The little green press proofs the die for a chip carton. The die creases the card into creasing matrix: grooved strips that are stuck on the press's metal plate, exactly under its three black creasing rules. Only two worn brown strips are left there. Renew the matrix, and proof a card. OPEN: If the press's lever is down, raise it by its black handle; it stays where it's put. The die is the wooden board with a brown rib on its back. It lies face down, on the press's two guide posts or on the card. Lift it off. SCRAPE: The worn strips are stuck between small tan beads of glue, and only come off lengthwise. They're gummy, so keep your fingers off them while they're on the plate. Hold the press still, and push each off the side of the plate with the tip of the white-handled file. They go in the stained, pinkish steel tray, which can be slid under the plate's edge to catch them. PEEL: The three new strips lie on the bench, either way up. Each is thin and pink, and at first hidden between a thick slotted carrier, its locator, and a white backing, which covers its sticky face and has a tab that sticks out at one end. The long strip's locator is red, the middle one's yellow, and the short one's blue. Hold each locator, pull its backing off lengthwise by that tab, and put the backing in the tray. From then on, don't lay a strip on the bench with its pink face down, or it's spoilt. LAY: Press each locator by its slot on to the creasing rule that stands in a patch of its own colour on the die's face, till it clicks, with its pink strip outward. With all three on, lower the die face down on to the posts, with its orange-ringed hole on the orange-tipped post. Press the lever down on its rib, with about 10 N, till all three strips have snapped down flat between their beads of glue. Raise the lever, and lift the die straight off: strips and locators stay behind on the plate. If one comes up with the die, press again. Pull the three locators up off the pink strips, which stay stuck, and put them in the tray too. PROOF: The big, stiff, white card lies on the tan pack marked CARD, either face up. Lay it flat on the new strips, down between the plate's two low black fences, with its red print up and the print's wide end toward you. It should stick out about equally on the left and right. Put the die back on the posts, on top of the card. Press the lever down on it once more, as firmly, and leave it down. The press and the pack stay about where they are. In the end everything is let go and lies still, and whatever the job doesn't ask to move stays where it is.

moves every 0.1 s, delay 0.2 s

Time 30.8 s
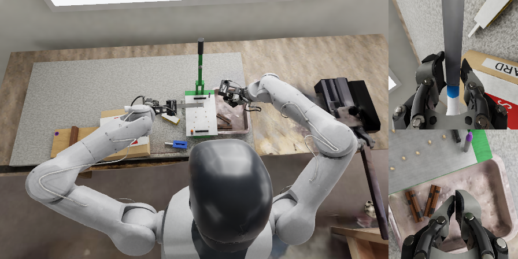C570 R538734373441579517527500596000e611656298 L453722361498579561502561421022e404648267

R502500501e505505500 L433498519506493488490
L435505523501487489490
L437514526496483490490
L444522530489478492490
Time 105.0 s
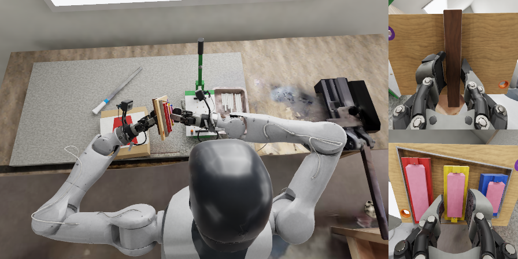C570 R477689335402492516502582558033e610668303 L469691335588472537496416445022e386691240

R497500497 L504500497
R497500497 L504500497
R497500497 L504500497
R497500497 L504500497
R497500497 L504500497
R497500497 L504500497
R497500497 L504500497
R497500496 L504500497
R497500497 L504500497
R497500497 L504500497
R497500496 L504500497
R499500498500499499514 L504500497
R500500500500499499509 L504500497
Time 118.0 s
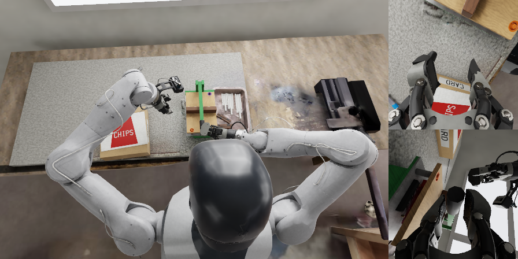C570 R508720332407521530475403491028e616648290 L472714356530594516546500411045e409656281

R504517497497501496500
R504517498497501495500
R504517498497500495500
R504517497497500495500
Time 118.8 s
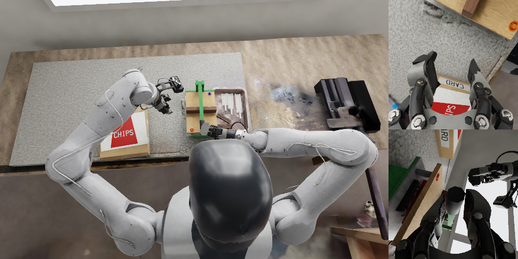C570 R508720332407521529475403491028e616648289 L472714356530594516546500411045e409656281

R502471502483508504500
R499454505481509509500
R497449508483509511500
R498452510484509510500 Le502492498
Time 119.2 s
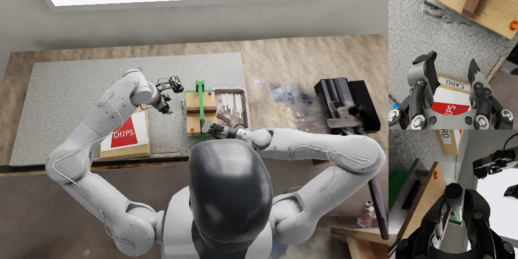C570 R510715333410527533477404517026e621647284 L472714356530594516546500411045e409656281

R498457511485508510500 Le503491497
R497458513486507510500e511506491
R498461517484508510500e508506496
R498460521483509511500
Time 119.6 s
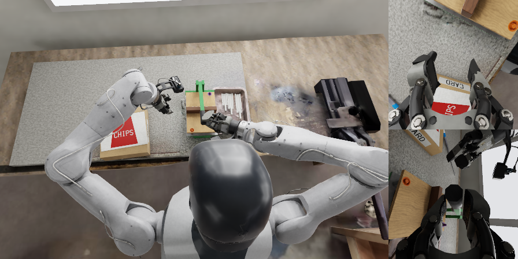C570 R509698337411525539494410544026e627647277 L472714356530594516546500411045e410654281

R498463524483509512500
R498463527482509512500
R497469528483508511500
R497471529485508511500
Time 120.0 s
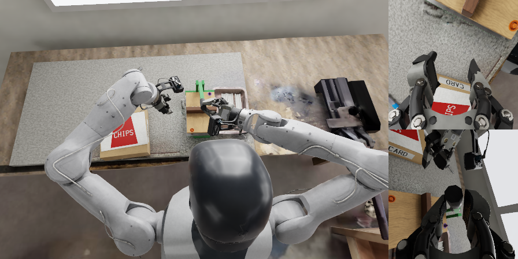C570 R509684346413523544515427566026e628648277 L472714356530594516546500411045e410654281

R497476528485507510500 Le502493498
R497478529485507510500 Le502493498
R496479533485507511500
R496480537485507511500
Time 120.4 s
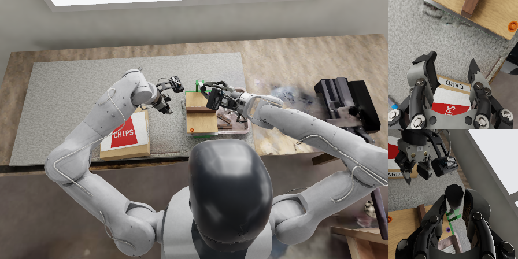C570 R508673358416521550534449579026e624647280 L473714356530594516546500411045e410653280

R496484539485508511500
R496486539486508511500
R496491537488506509500 L513498501500504499505
R496493535489505509500 L525496503500509497505
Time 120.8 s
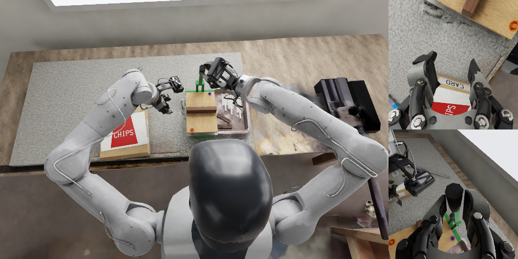C570 R508665373418519555550475583026e618647286 L472714356530594516546500411045e411652281

R496496541488506510500 L545499505500517494500
R495498547487506511500 L558503508500522492500
R495501536490503508500e480514522 L557511506499520493500
R496502523494502505500e486512515 L549515506499517495500e530525529
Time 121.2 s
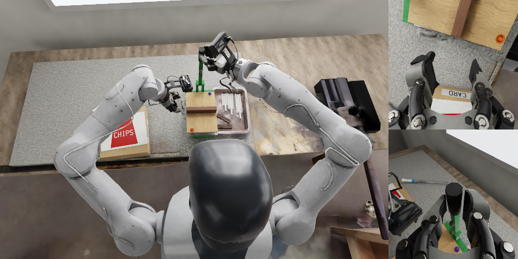C570 R507662389421518558559498581025e611649294 L486713357538592510528498404050e417653286

R497501510497501502500 L532513505499511497500e520525521
R497501502 L521510502499506497500
R497500499 L508505502500503498500
R497500499 L503502500
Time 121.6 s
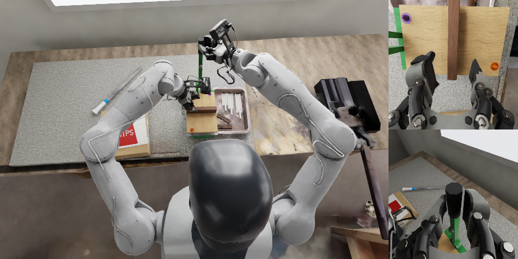C570 R506662398422518560561508579025e606652299 L503717360546589500507496400050e428660296

R497500499
R498500499
R498500499
R498500499
R498500499
R498500499
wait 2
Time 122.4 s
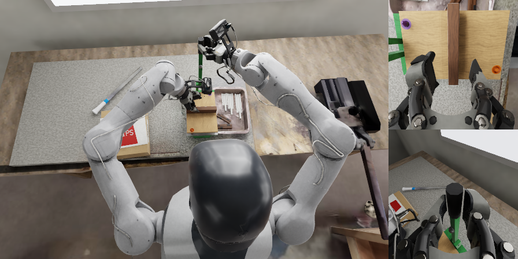C570 R506662398422518559561508579025e605652299 L505718360547588499505496400050e429662297

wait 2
R500500500500500501525 L504508500
R500500500500500501525 L508515500499500501500
R500500499500500500515 L512522498
L513525499
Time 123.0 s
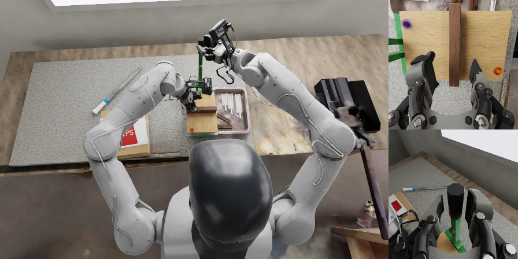C570 R505662398421518559561508579041e605652299 L506720360547588499505496400050e429663298

R513497490 L509521498e504518506
R525494482 L506514497e502516505
R529492483 L505505498499501499460
R525493485 L501501500499500500460
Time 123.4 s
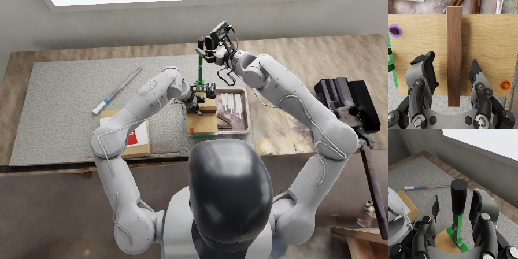C570 R508662395421518559560508579049e608652298 L510728360546589499505496400050e431667300

R514496492 L500500500500500500473
R507498498 L500500500500500500488
L500500500500500500488
L500500500500500500488
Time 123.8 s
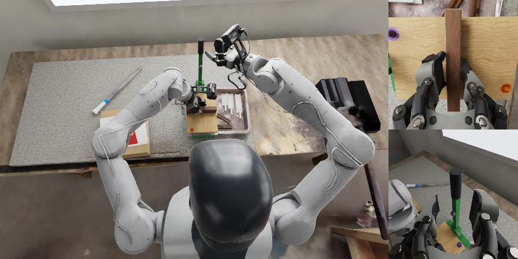C570 R515660390421518559561508579049e616652293 L510729360546589498505495400022e432669301

hold
hold
hold
hold
hold
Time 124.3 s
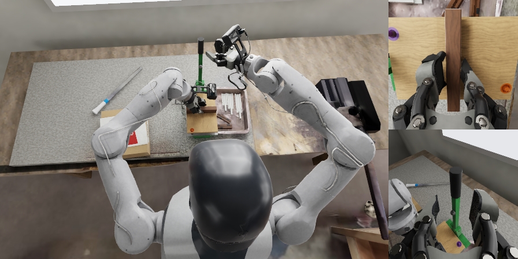C570 R515660390421518559561508579049e617652292 L510729360546589498505495400022e431669300

hold
R508501492506498496495 L500498500501500499490
R516502483511496492495 L500496500503500498490
R528505471519494486500 L500494500503500497490
R536508463526492482500 L500493500503501497490
R537517461528491481500 L500491501503501498490
R535523463528490482500 L501488501
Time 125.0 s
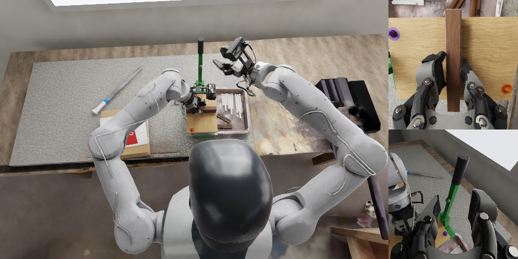C570 R523662381420518557553479582045e624653285 L510728360548587501505498400022e429669300

R529533465528488482500 L501486501
R526540469528488482500 L501484501e499501500
R519552474526488484500 L501478502e500499500
R513557478525487485500 L502473501
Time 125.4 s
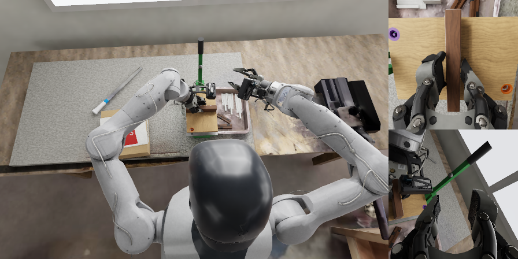C570 R536674367416517551527431568045e638661273 L510725360549587502504500400021e428668299

R507565483522487486500 L501475501
R503566488520488487500 L502479501
R501570490518488487500 L502488501
R500569490518488487500 L502493501
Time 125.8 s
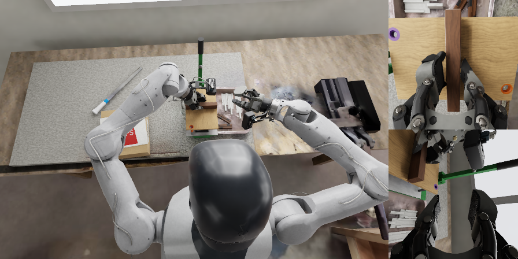C570 R541693359411518542501408540045e643670269 L510718360549587502504500400021e428667299

R499563491516489488500 L501496501
R499555492513491490500 L501497500
R500538495509494493500e495508512 L501497500e499504500
R500526497505496495500 L501497500
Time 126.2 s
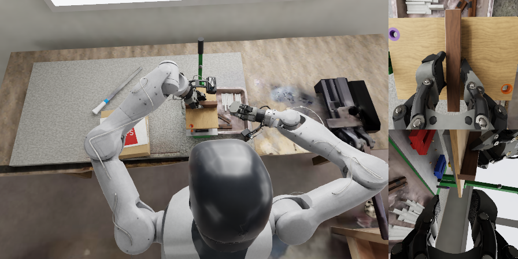C570 R541721355408523532478403506045e641673275 L510716360549587502504500400021e429666299

R500510500502499498500 L501497500
R500504501 L501497501
L501497501
L501497500
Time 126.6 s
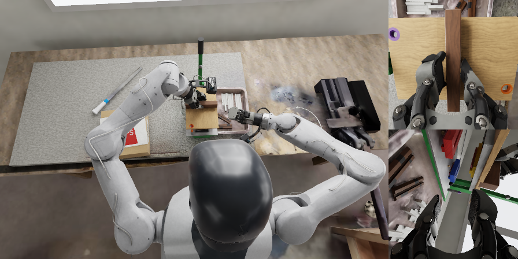C570 R541729354408526529472404498045e639675278 L510715360549587502504500400021e429667299

L501498500
L501498500
L501497500
L501497500
L501497500
L501497500
L501497500
L501498500
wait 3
R491506494498494497460
R482512488496488493460
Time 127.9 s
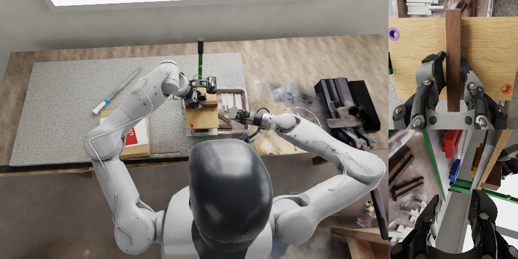C570 R541729354408526529472404499045e639674279 L510715360549587502504500400021e429667299

R476516485495484491469
R475517485495483491489
R477512490497489494500
R479506494498494496500
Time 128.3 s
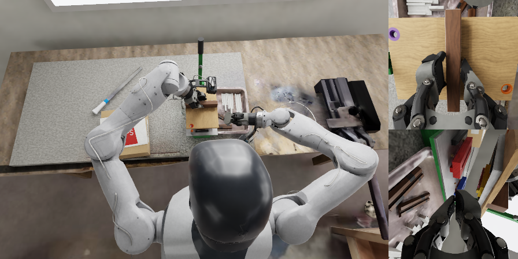C570 R534734349408536511463407499000e634672286 L510715360550587502504500400021e429667299

R484503497499497498500
R487501498
R491501499
R493500499
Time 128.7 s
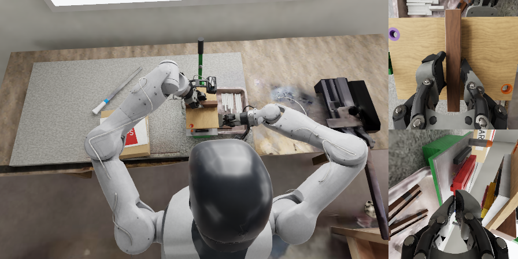C570 R527737347409541503459409498000e627670292 L510715360550587502504500400021e429667299

R494500498
R495500498
R497500498
R498500498
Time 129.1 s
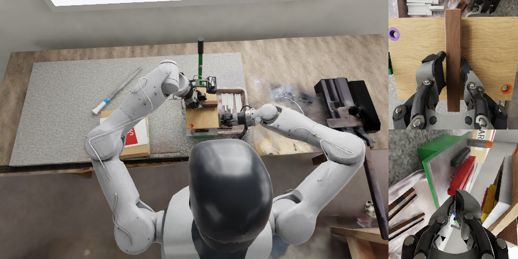C570 R524737347409541503459409498000e626670293 L510715360550587502504500400021e429667299

R498500498
R498500498
R499500498
hold
hold
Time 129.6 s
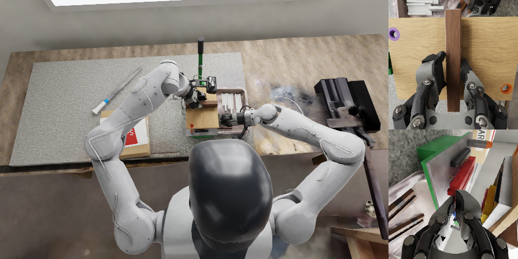C570 R524737347409541503459409498000e626670293 L510715360550587502504500400021e429667299

R498500499
R497500499
R497500499
hold
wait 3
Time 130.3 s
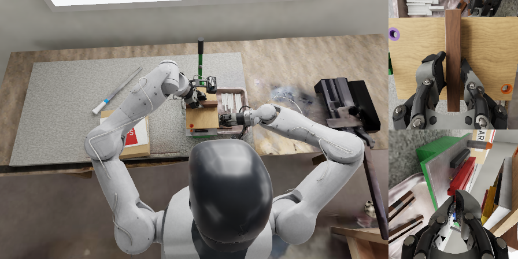C570 R523737347409541503459409498000e626670294 L510715360550587502504500400021e429667299

R506500500
R512500500
R520498504501504503540
R524495509503508505540
R530493512504512507533 L500506500
R534491514504515510514 L499513499501500499490
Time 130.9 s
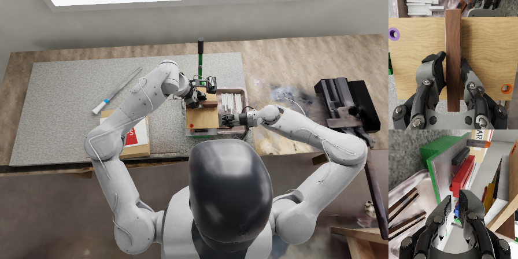C570 R527736347408538505461408498020e629671291 L510715360550587502504500400021e429667299

R529494511503512508505 L498517498
R520497507502508505500 L497517498500501499490
R510498504501504502500 L499510499
R506500502 L498505500
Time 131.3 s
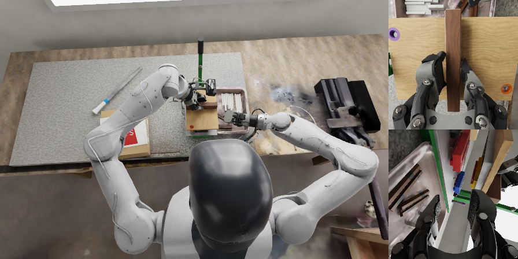C570 R537733351406527522472404499043e636675283 L510719360551586503503502400021e427669299

R504500501
R503500501
R503500501
R503500502
R503500502
R503500502
R503500502
R503500502
R503501501
R502501501
hold
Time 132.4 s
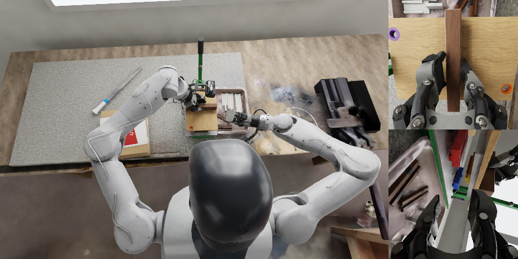C570 R539733352406526524473404499044e638675281 L510721360551586503503502400021e427670299

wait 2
L500504499
L499508499
L500509498
L500509499
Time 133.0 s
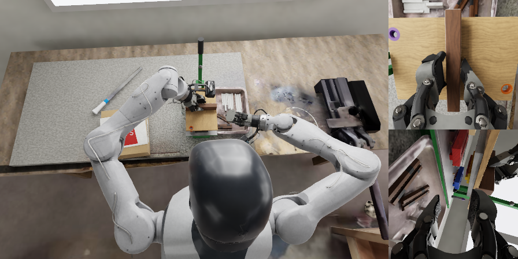C570 R539733352407526524473404499044e638675281 L510722360551586503503502400021e426671299

L500509499
L500509499
L500508499
L500508499
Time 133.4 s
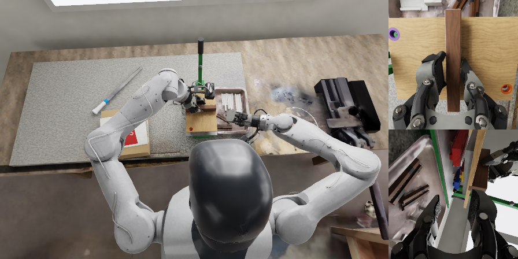C570 R539733352407526524473404499044e638675281 L510725360551586503503502400021e426672299

L500508499
L500509499e499510501
L500507499e499509501
L500502499
